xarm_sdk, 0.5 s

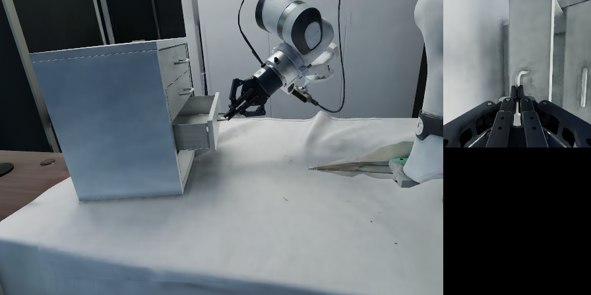R 487 -63 138, 70 43 -57, 57 14 81, 7. Camera 269 656 350, 30 -88 -38, -95 -29 -9
arm.set_servo_cartesian([487.4, -63.2, 137.6, 124.8, -8.2, 115.7])
arm.set_gripper_position(66)

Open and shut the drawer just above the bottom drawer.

arm.set_servo_cartesian([567.6, -43.6, 136.5, 124.7, -8.2, 115.6])
arm.set_gripper_position(4)
